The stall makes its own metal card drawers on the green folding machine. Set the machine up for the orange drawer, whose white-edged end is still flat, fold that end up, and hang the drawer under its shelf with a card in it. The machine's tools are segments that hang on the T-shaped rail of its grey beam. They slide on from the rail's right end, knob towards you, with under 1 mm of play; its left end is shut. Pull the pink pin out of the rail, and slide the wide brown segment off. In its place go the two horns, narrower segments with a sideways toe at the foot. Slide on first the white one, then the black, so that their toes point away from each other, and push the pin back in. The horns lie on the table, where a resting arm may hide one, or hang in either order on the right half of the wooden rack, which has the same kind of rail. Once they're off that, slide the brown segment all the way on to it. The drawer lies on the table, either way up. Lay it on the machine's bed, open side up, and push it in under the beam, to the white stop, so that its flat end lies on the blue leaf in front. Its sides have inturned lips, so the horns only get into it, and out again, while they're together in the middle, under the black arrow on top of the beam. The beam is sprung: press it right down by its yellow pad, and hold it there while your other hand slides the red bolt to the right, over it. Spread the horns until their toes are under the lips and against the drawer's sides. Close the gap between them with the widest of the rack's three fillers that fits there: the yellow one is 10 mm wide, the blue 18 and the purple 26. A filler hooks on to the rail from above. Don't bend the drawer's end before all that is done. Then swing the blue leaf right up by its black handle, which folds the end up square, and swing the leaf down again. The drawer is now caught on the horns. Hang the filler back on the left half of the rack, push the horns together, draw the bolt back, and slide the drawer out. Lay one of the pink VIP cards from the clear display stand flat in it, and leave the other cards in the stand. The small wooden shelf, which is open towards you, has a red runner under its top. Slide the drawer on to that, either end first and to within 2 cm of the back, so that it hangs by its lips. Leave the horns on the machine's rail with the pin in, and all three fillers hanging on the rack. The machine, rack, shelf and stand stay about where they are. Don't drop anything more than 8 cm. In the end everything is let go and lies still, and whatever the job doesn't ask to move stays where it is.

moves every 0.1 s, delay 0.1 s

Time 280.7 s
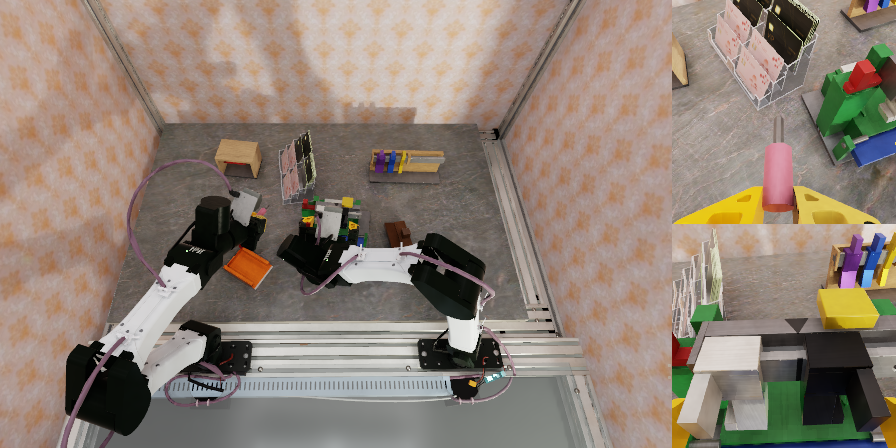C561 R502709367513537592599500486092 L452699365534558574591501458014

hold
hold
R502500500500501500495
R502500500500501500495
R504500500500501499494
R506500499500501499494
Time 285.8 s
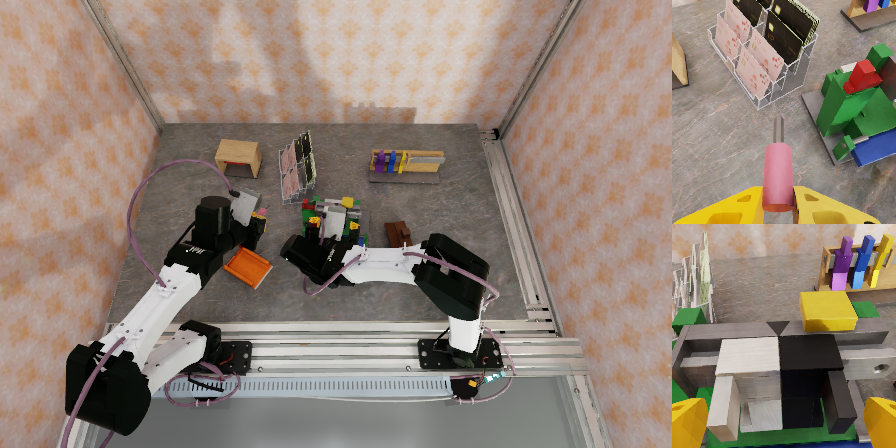C561 R504709366515537592599499485081 L452699365534558574591501458014

R507494469499497495500
R515496466498499497500
R524500468497500499500
R542511468491503503495 L495505489498494502500
R554519467486505506495 L489509478495488504500
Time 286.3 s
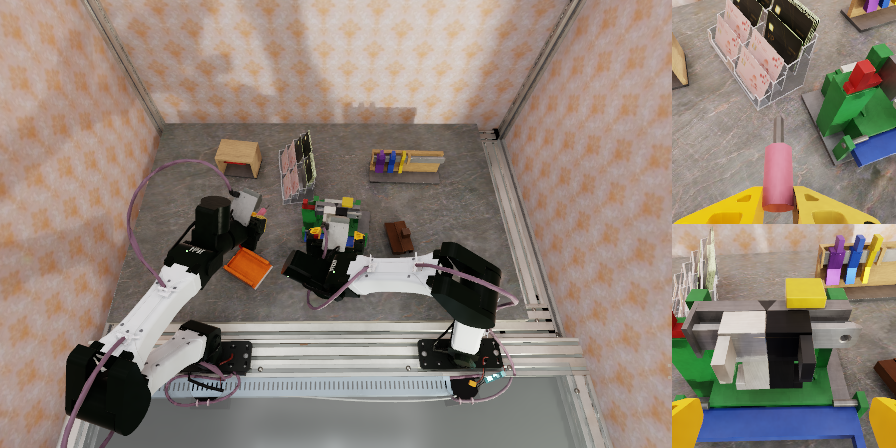C561 R509706355512539591599499487083 L452699365533558574591501458014

R557522473480510511492 L489508464497485505500
R556524479476513515493 L490508454499483505500
R547523486473515518493 L495506455502483503500
R543524490472516518500 L496504462503482502500
R532521491472515519495 L499505473504482501500
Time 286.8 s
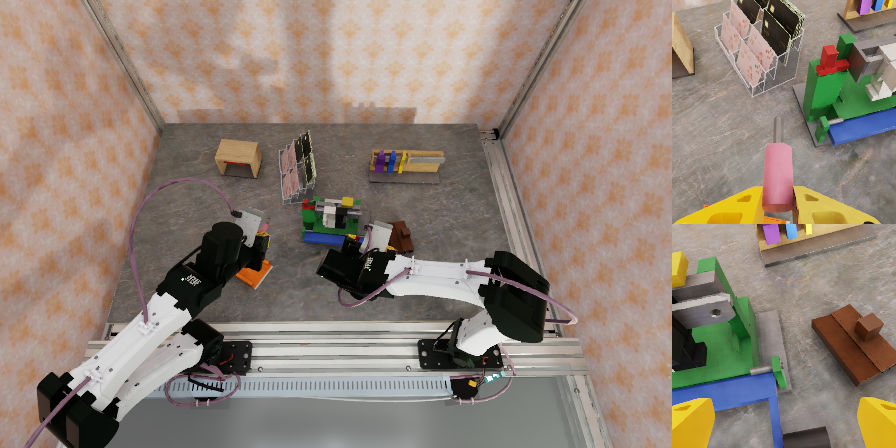C561 R529708351516560578594515469071 L457695349528553580594504465013

R526521491471514519500 L502505479505481501500
R521519492471514520500 L512504482507481499500
R517516493471514521500 L522502484508482497500
R511513494472514522495 L536501488509483494500
R507511494472513522495 L547493493510483489500
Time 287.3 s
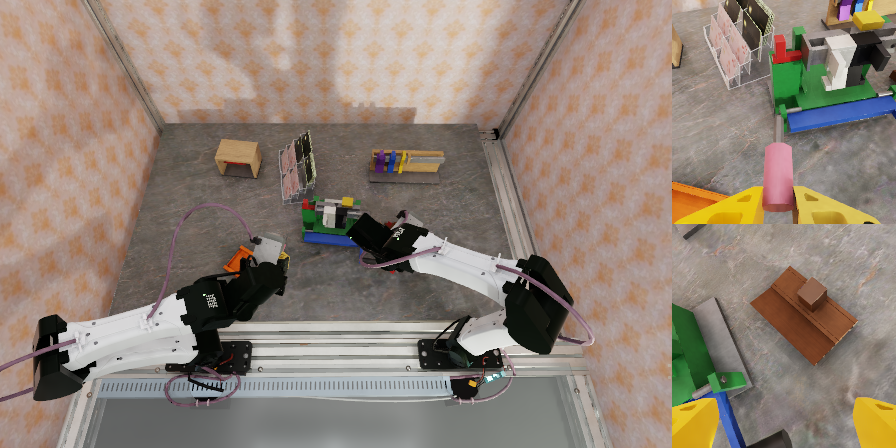C561 R541712353515583553578523442066 L471699338522550584596506472013

R505510495472513523500 L556490501511485487500
R504509496472513523500 L561491506511486486500
R502510497471514523500 L560497518510487489500
R499512497470513523500 L561500527510487491500
R498511498470514523495 L555504534509489495500
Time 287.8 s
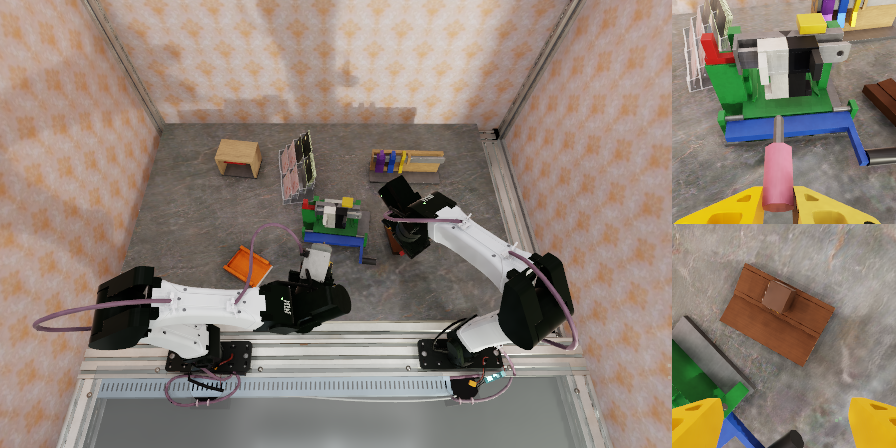C561 R547712357501596528556523420063 L497703339515543589598503482014

R497509499471514524495 L548506537508490497500
R496507501471515524500 L536505536505493499500
R495506502472515525500 L530505532503497501500
R494508506474514524500 L516505525502498503500
R494508508475514524500 L507508519501499505500
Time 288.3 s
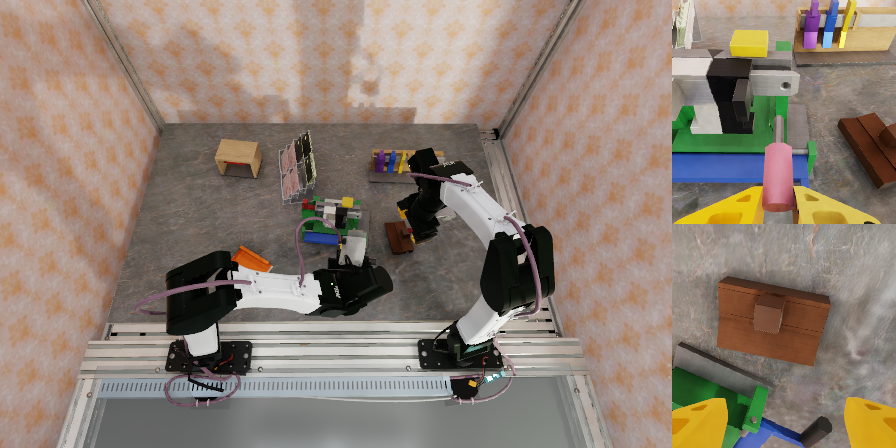C561 R552712365481598504532510406059 L512708352509540591600499491014

R494514508480512520500 L502508511501500506500
R494519508484510517500 L501506506501500505500
R492520502490505512500 L502504503501500504500
R491519501495501509500 L501504503500500504500
R489513501498499507500 L500504503500500504500
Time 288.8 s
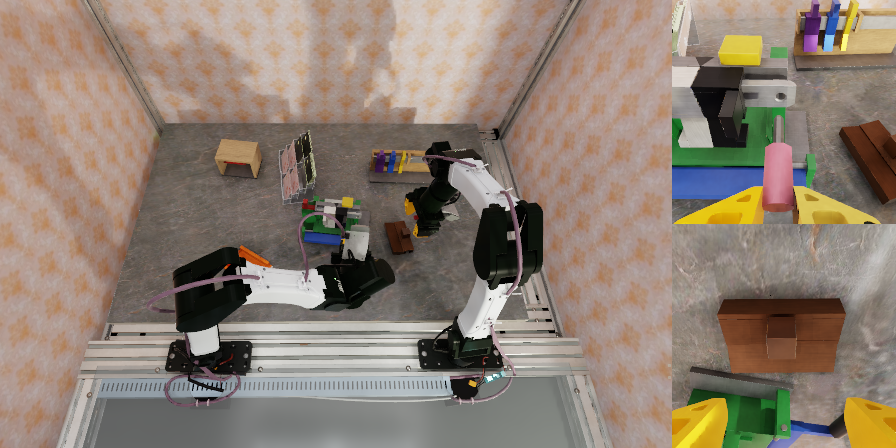C561 R554717370469595495520502402059 L512709354508540591600501491014

R490512500498499507500 L500504503500500505500
R490511498497499507500 L500504502500500504500
R490511497496499507500 L500502502500499503500
R490511496496499506500 L498501501
R490511496496499506500 L498500501
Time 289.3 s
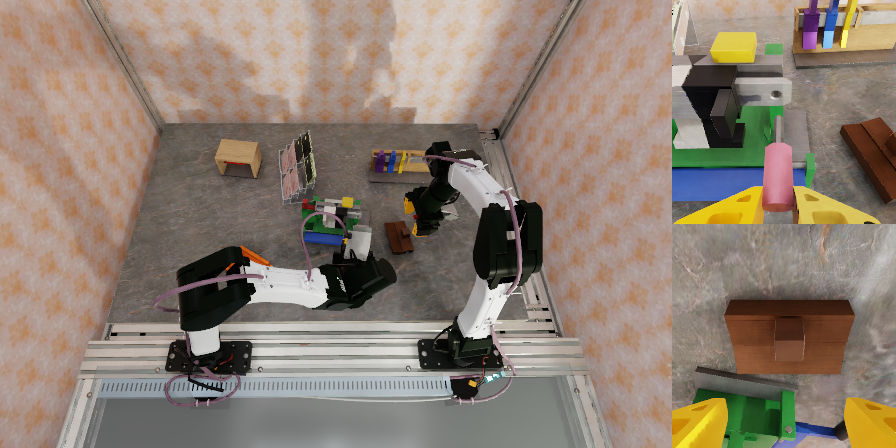C561 R553717370469595496520503402059 L513709354508540591599503490014

R492510496496500506500 L496501500
R493507498497500504500 L496501500
R496502499499499503500 L497501500
R498500500 L498500500
hold
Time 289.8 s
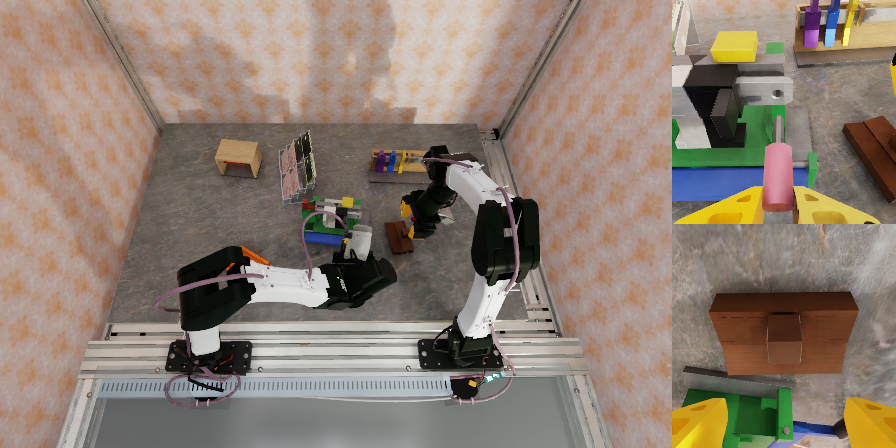C561 R551720370464593493520501402059 L513710354507540591599505490014

hold
hold
hold
hold
L501499503501501499500
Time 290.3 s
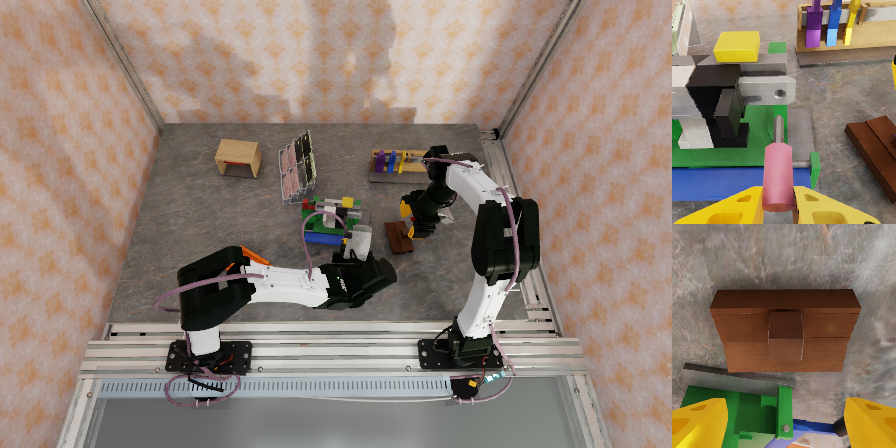C561 R551720370463593493520501402059 L512710354506540591599505491014

L502500506
L503499508502501498500
L503500508
L503501508
L502503506
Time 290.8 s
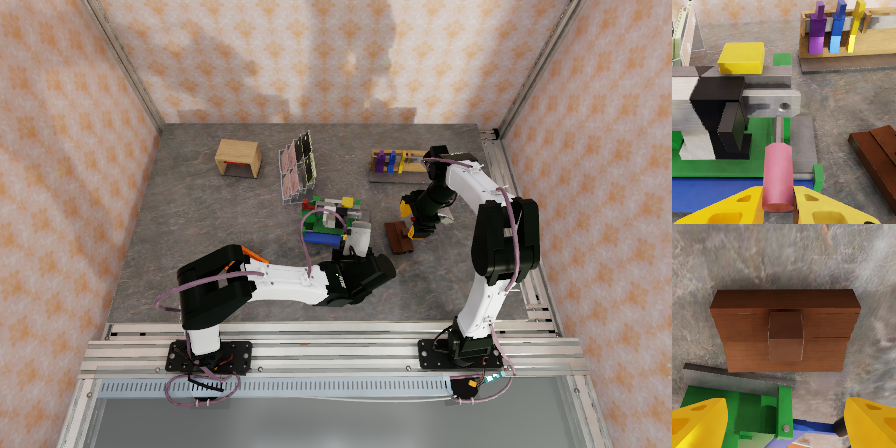C561 R551720370463593493520501402059 L512708357506538592600504492014

L502504503
L503505500
L503506498499503500500
L503506498499503500500
L503507498499503500500
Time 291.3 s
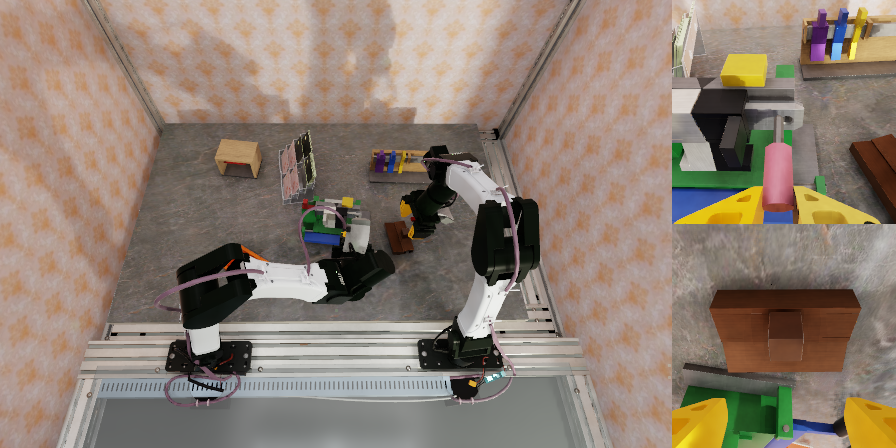C561 R551720370463593493520501402059 L512708358505537593600504493014

L502507498
L501506498
L501504499
L501502499
hold
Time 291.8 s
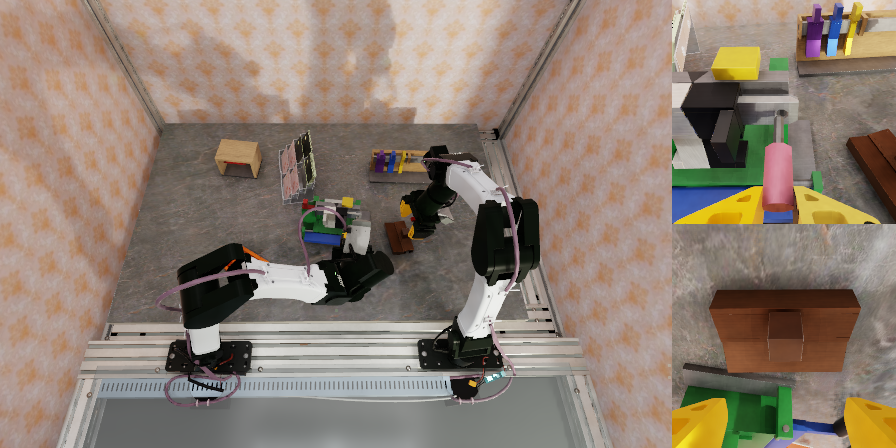C561 R551720370463593493520501402059 L513709358508538592599504490014

hold
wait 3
L501499502500499500509
L502498505
L502499506
L502498507501498499500
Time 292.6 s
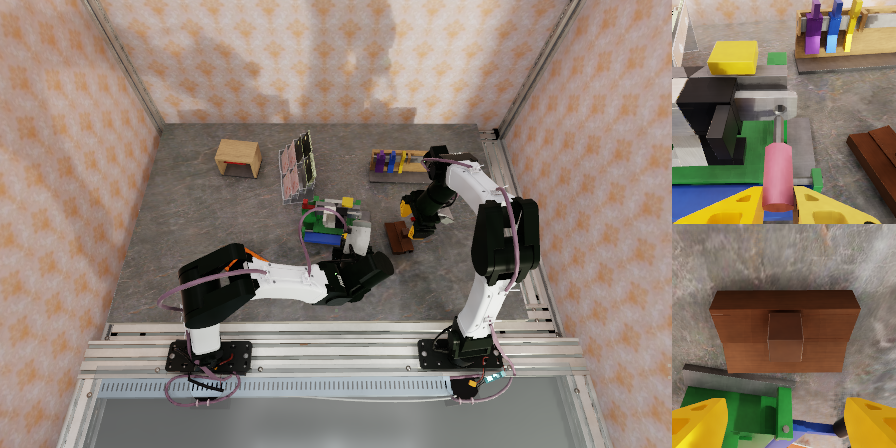C561 R551720370464593493520501402059 L512711358507539592599505490014

L502496506
L503494505
L503492505
L503491504
L503491504
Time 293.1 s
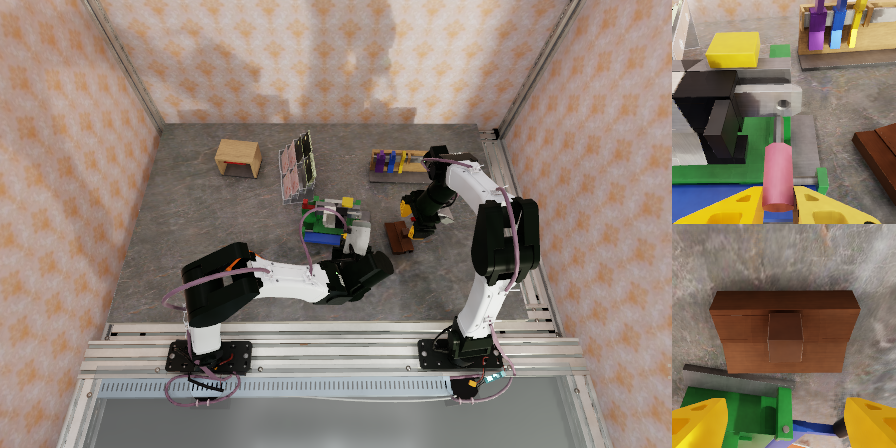C561 R551720370464593493520501402059 L512712359506539592599505491014

L503491504
L503492504
L503492503
L503492503
L503492503
L503492503
L503493502
L501496502
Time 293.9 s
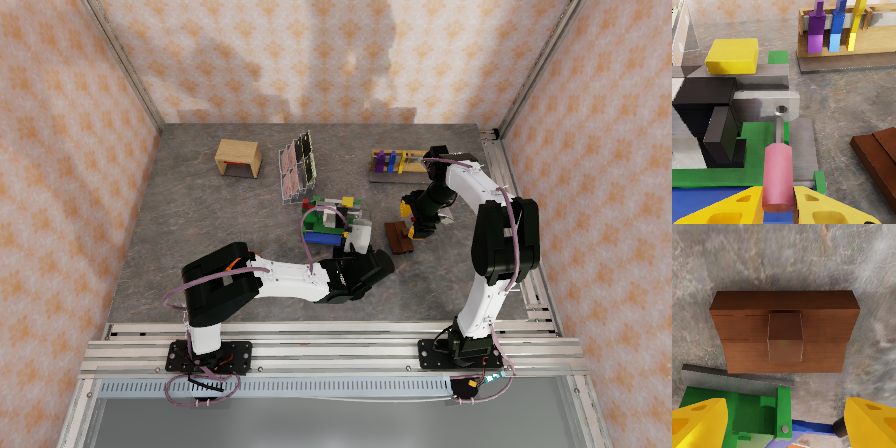C561 R551720370464593493520501402059 L513711360507539592599505491014

L500498501
L499498501
L499498501
hold
L499499501
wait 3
L500497502
L500495504500499499500
L500495503
L500495503
L499497503
L498501500
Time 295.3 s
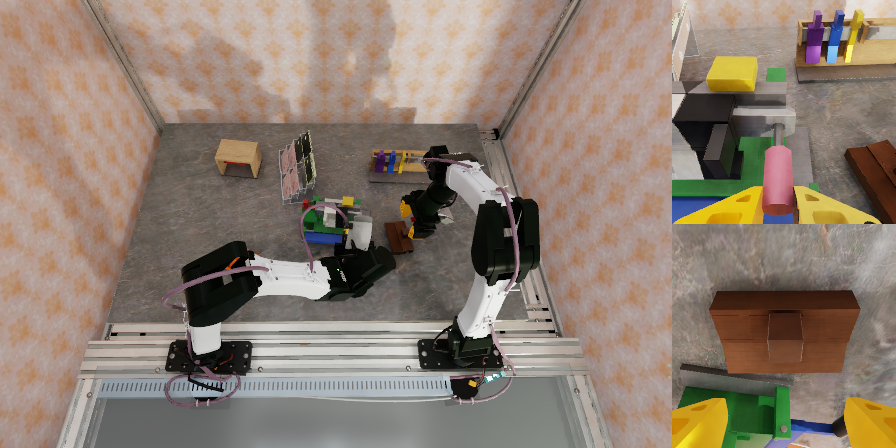C561 R551720370464593493520501402059 L514708361506537593600501493014

L498503496
L498504496
L498504496
L498504496
L498504496
L498504496
L498503497
L498503497
L498503497
L498499502504500500500
L499495508509499499500
L499496510511499499500
L500497511513499498500
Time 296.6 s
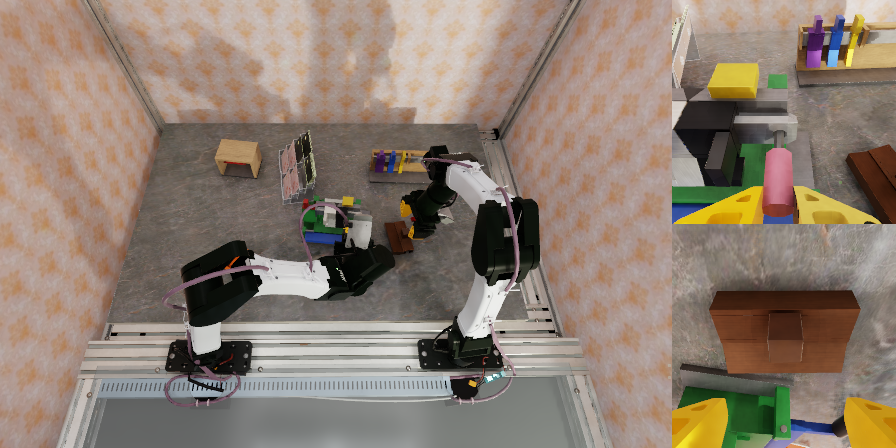C561 R551720370464593493520501402059 L513708362507535594600503491014

L500497512512498498500
L501499512510498498500
L502501510507499498500
L502502508505500498500
L501501507504500497500
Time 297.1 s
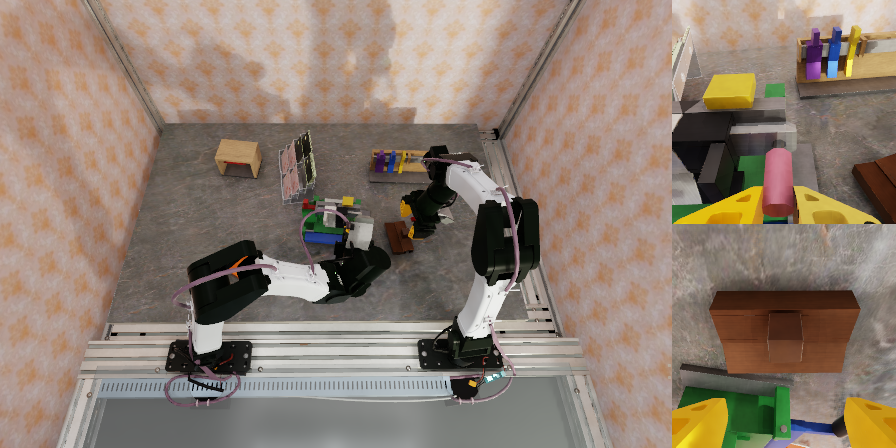C561 R551720370464593493520501402059 L514709364507528596599507491014

L501501505503500497500
L501501505503499496500
L501501505503499496500
L501501505503499496500
L501501504502500496500
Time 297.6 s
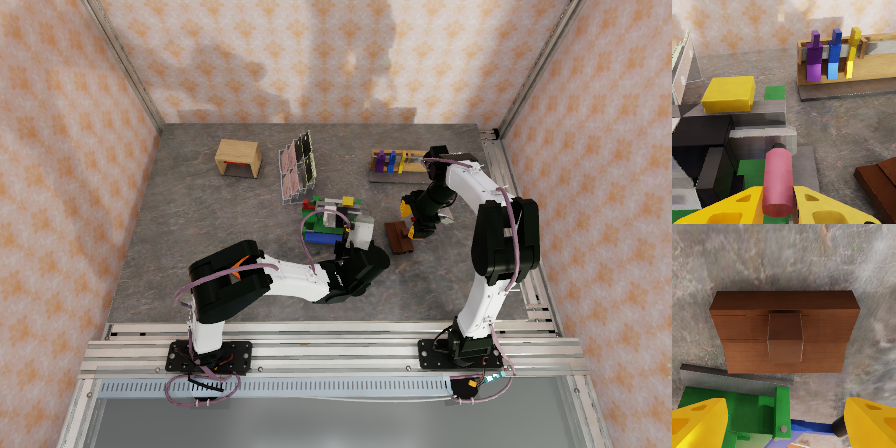C561 R551720370464593493520501402059 L514709365507527596599507491014

L501500502502500497500
hold
hold
hold
hold
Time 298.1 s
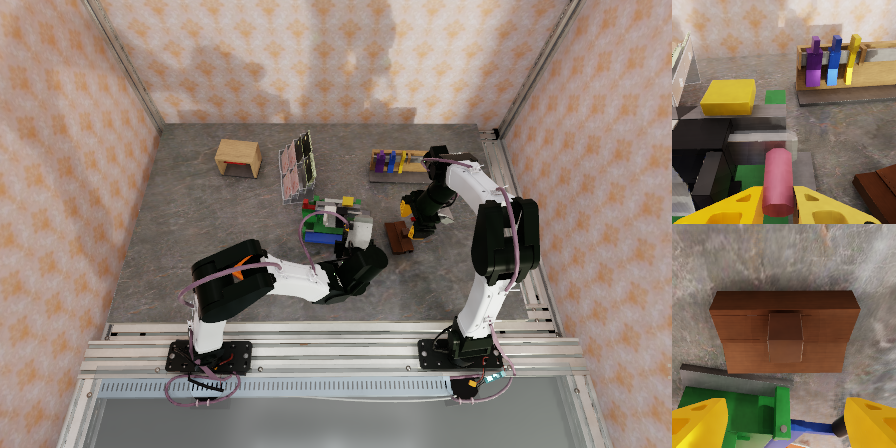C561 R551720370464593493520501402059 L514709365507525597600505491014

hold
L500500500500500500514
L500500500500500500505
hold
hold
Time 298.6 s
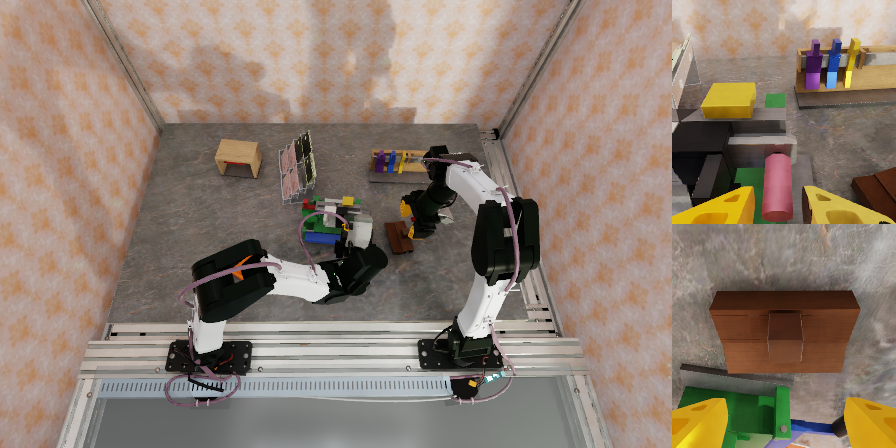C561 R551720370464593493520501402059 L514709366507524597600503492019

L500502499
L500502499
L500502499
L500502499
L500502499
L500502499
L500502499
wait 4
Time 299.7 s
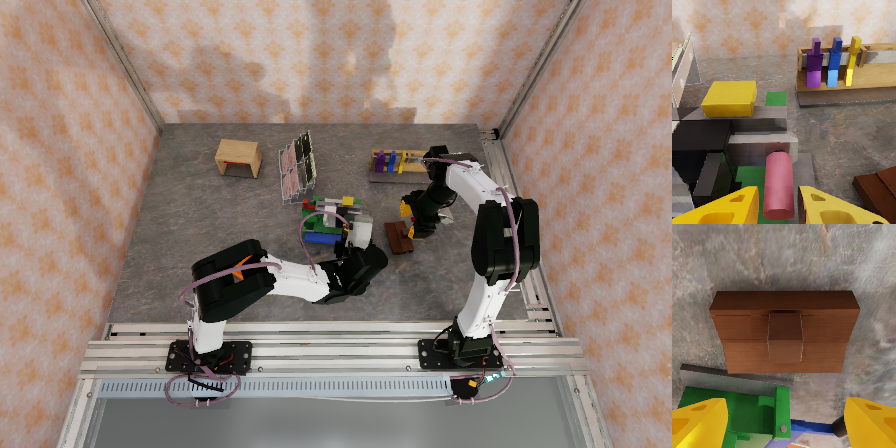C561 R551720370464593493520501402059 L514709365507524597600504492019

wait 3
R500506503501500501500
R500513506503499503500
R500519505503499504495
R500522508504499504495
R498518510504499504500
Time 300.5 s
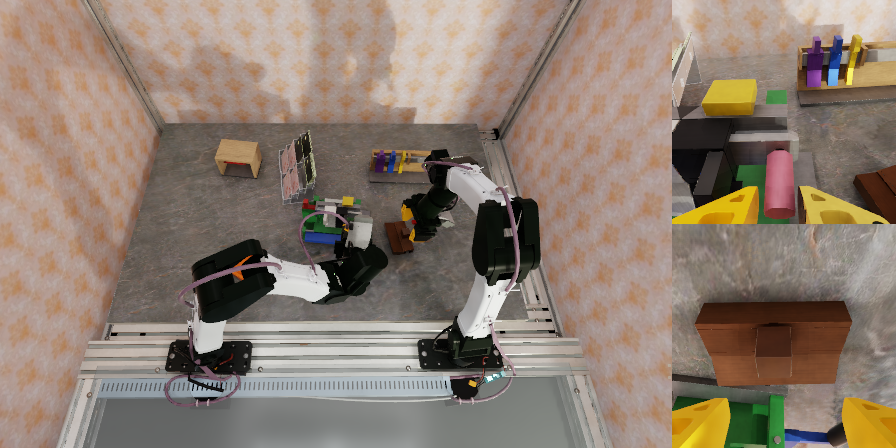C561 R553724368464593492520499402054 L514709365507525597600505492019

R496516511504499504494
R495514510504499504495
R496514509503500503500
R496512509503500503500
R496511508502500503495
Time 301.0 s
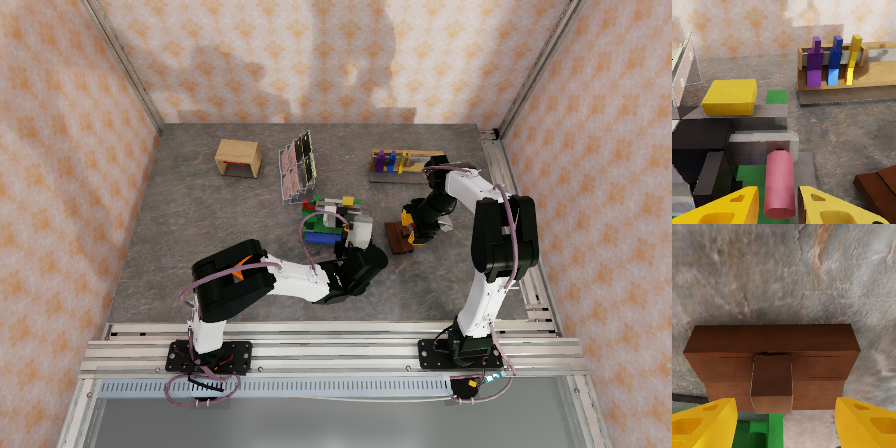C561 R553728368463593492521500402049 L514709365507525597600505492019

R496511506502501503495
R497512504501501503500
R496511505501501503500
R496508507502501503500
R496506508502501503500
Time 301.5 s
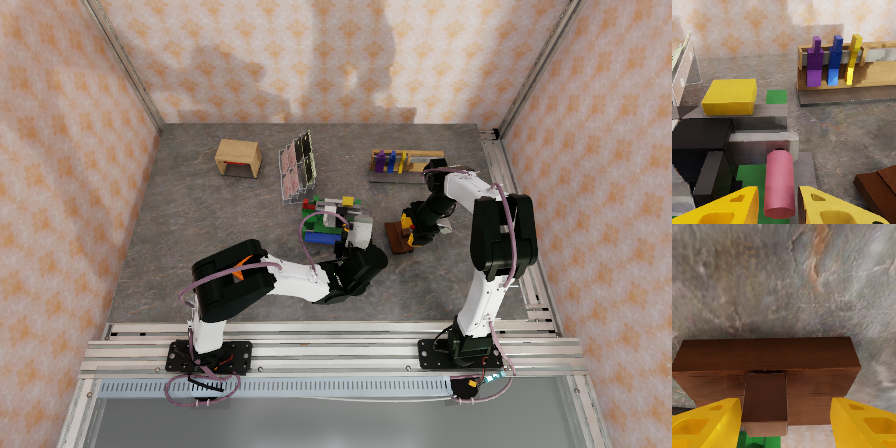C561 R553730368463593491521499402045 L514709365507525597600505492019

R496505507502501503500
R496504507502501503500
R496504507502501503500
R497504506502501502500
R498502504
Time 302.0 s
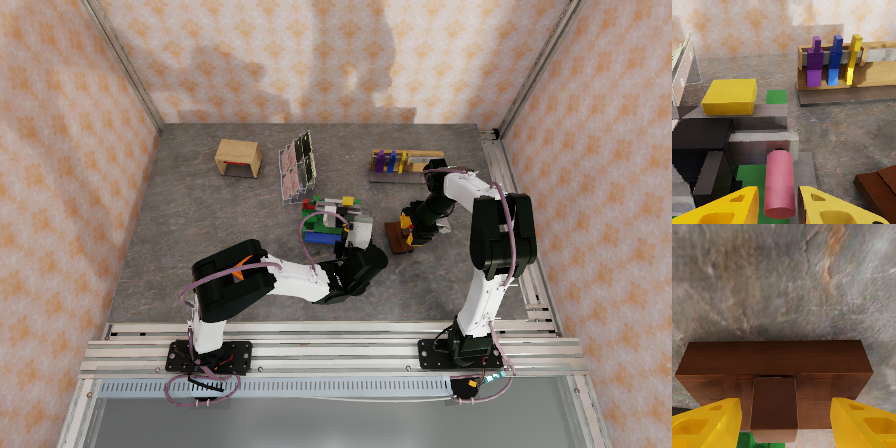C561 R552731369462592492520500402045 L514709365507525597600505492019

R498501502
hold
hold
hold
hold
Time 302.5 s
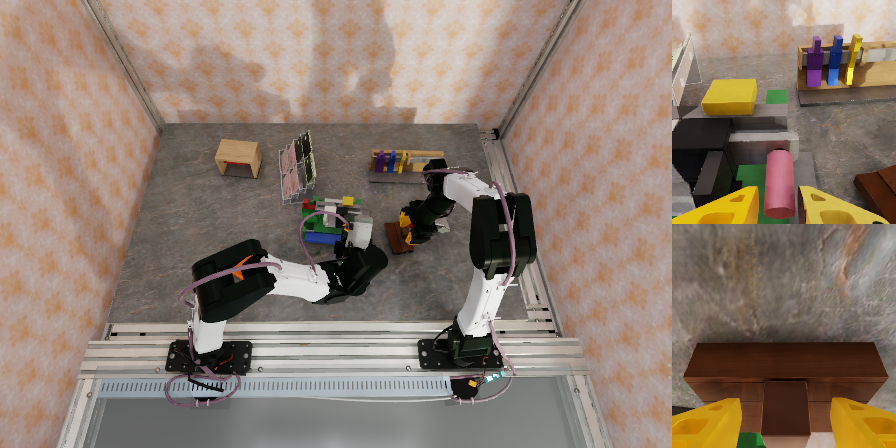C561 R552731370461592494520502402045 L514709365507525597600505492019

R500500499499499500460
R500500499499499500460
R500500499500499500479
R500500499500499500481
R500500499499499500481
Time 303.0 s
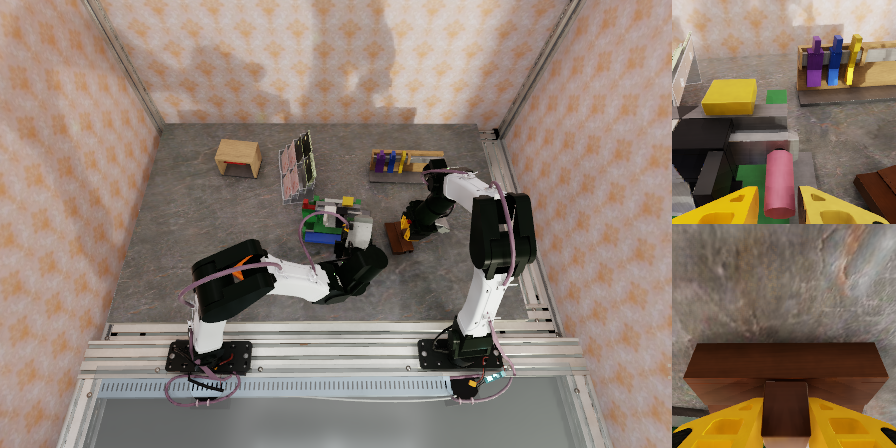C561 R552732370461592494520502402020 L514709365507525597600505492019

R500500499500499500481
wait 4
R501487492496500500490 L501495494500502499500
R502475484493500499490 L502491488500503498500
R505463486495499497490 L501490482500505498500
R507452492499498496490 L500489476500506498500
R514452498509494492490 L493490473497509499500
R520455498516490488490 L488491473495511500500
R526460498524486484490 L468494482493510501500
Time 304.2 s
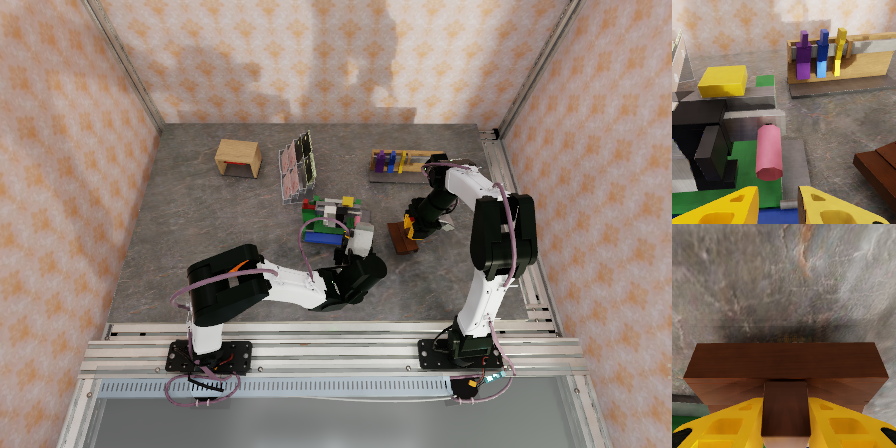C561 R555723367467594490524499403020 L513709359513526596599506485019

R529466500530483482490 L453499489491509503500
R531473500530482480490 L439501495489508504505
R533475508531482480490 L433501499487508504505
R532475520533482480490 L432502500487510504506
R532475526534481480490 L434504499486512504500
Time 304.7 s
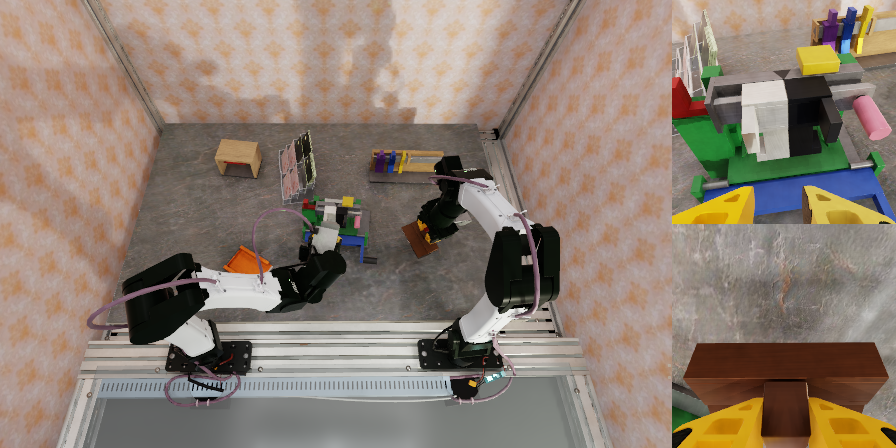C561 R565718362486599509546514412020 L489706358518537591598505479025

R533474533535482480490 L438507499487513504505
R534472539536482479490 L441507500487515504500
R534469545537482479490 L448506500488515503500
R534467549539482479490 L454504501489516501500
R534464554540482478490 L461502501491516500500
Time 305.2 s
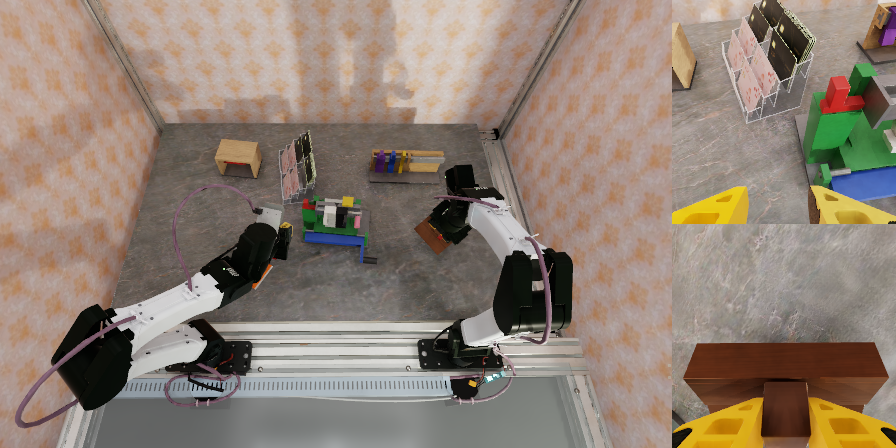C561 R575719366498595532569524432020 L459703365519547586597501478029

R534460557541482478490 L465499503493516500500
R531459563542481478490 L466496507494516499507
R529458567543480479490 L466490512496515498507
R529455570545480479490 L466484519498513498505
R530452573545480478490 L467485521499512499500
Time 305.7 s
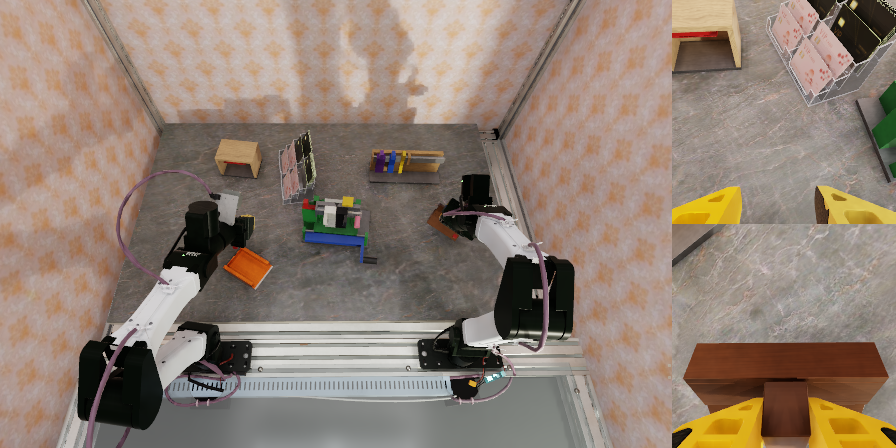C561 R587721377504583556587525457020 L435705371519558579597498478037

R529454576544480478490 L473486519500511500500
R528454576544481477490 L476485517501509500500
R528453579543481478490 L482484515503507502500
R529451582543482478490 L483484515505504503500
R527451581540484479490 L492486509506504502500
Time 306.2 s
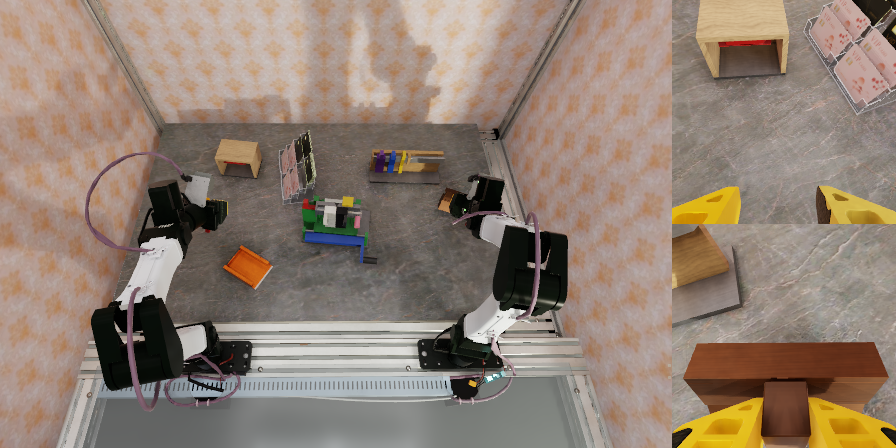C561 R597727396501565576597517484020 L421703380518560577597499478037

R527453577537486481490 L499488505505504501500
R523457565532489484490 L504487503505505500500
R520460555528491486490 L505487503505505500500
R516465542522494489490 L505486503505505500500
R513470533518496492490 L505487503505505500500
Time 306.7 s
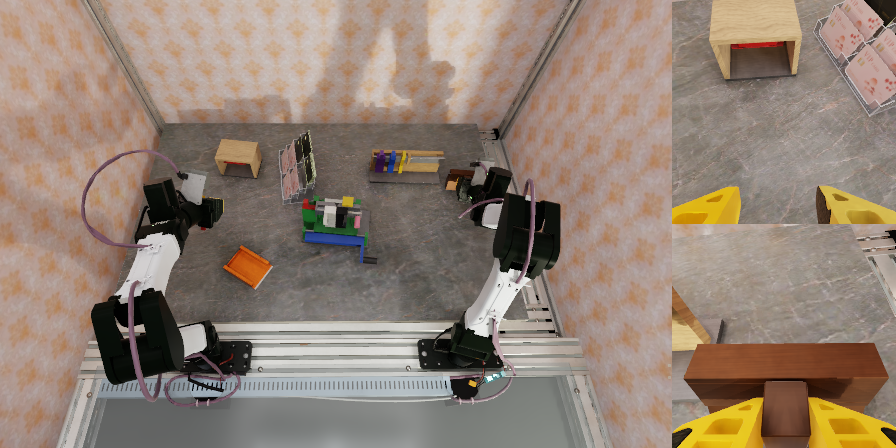C561 R605729416498550587600505500020 L420702380519560578597500477037

R510469524516498494490 L504488503505504500500
R508468519515499496490 L503491501504503500500
R507468516514500497490 L501493501503501500500
R507468516513500497490 L500494501
R507468515513500497490 L499494501
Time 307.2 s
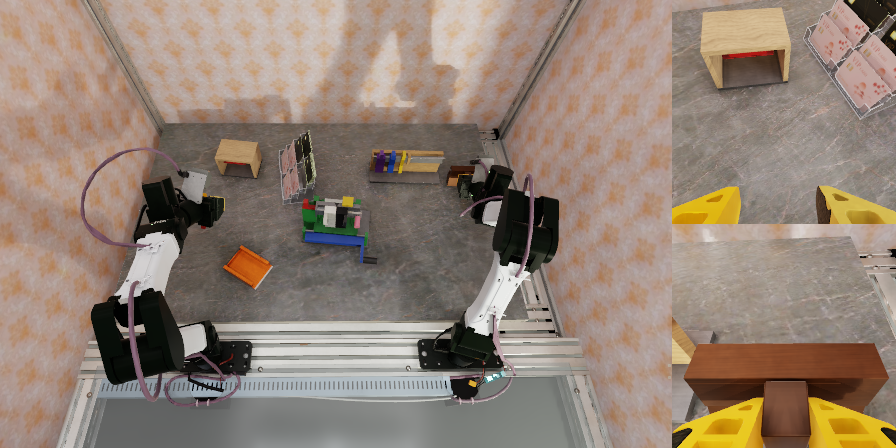C561 R606729418497548588600503502020 L421701381522559578596500474037

R507468515513500497490 L499494501
R506468515513500497490 L499495501
R506468514513501497490 L500496501
R504469513513500497490
R503471512512500497490
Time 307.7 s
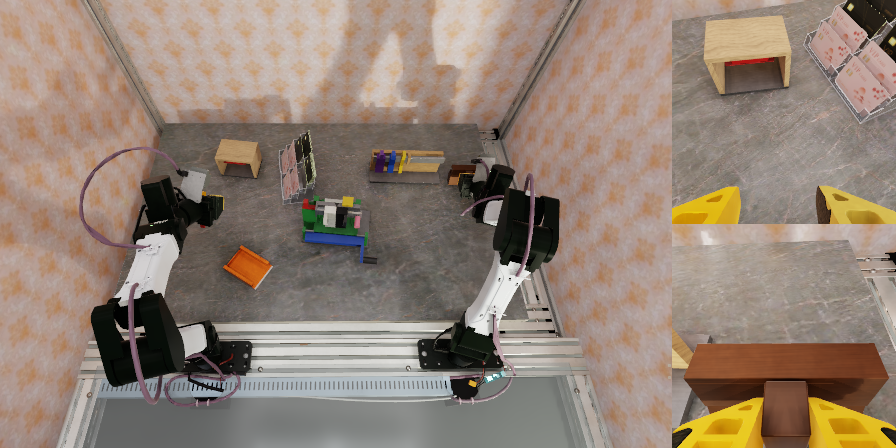C561 R607728419497546589600503502020 L421700381521557579596501474037

R503474510510500498490
R502480507508500498490
R501485504505500499490
R500490502503500499490
R500494501
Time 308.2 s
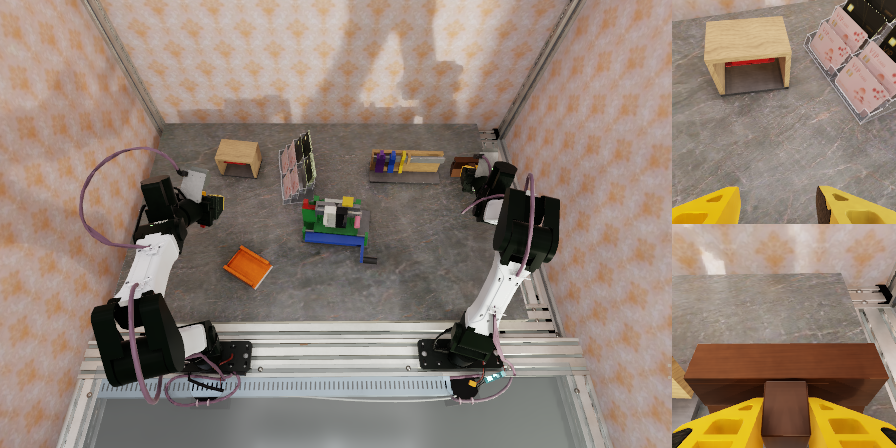C561 R608723422498539592600501502020 L421700381521557579596501474037

R500495500
R500495500
R500496500
R500496500
R500496500
R500496500
R500496500
R500496500
R500497500
R500497500
R500498500
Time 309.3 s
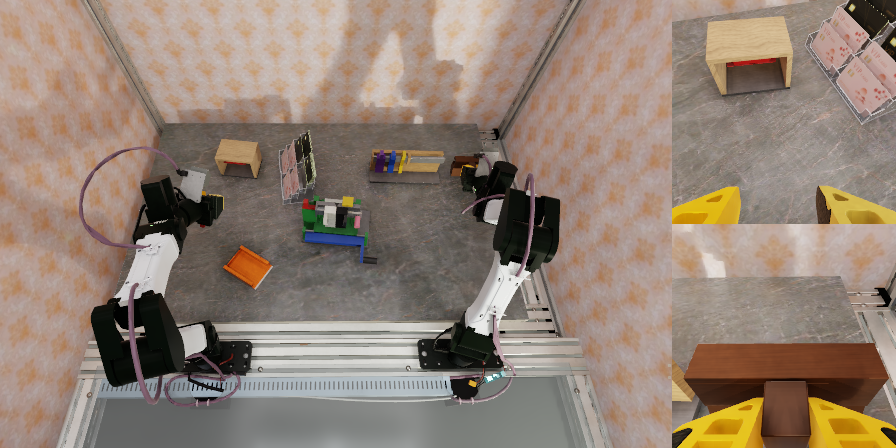C561 R608722422498539592600500502020 L420700381521557579597501474037

hold
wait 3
R495501500500501500490
R490501500501502501490
R490501500
R490501499
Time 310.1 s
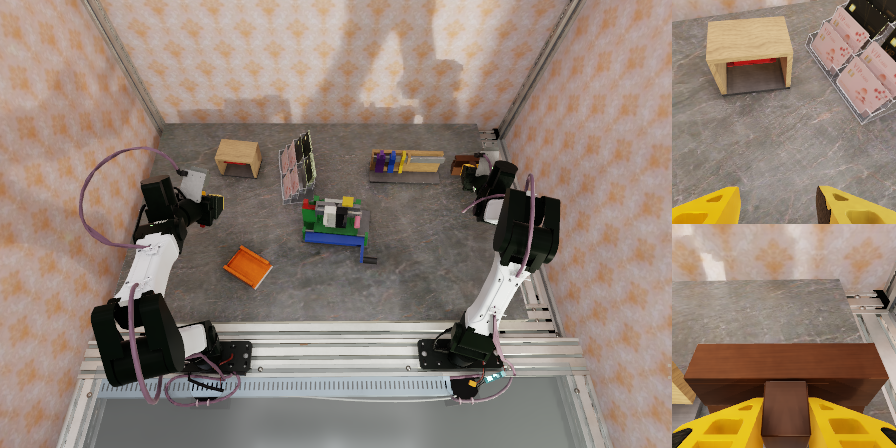C561 R607721422498538592600501501020 L420700381521557579597501474037

R489502498502501500490
R490503497
R489504497
R488505496501500500490
R488505496
